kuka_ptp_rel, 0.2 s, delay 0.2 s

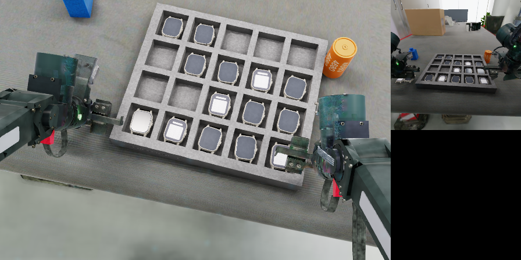R joints 12 118 81 -32 5 15, 442 -164 50, 30 -1 -95, 4 100 0, 52. L joints -1 117 69 -16 1 3, 449 268 34, 41 -3 -91, 2 100 -2, 38. Camera 178 1 803, 34 8 -94, 22 -97 0

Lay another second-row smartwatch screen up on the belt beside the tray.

L: PTP_REL {A1 -0.01, A2 0.45, A3 -0.18, A4 0.54, A5 0.04, A6 -0.05}
L: GRIP(30.4)
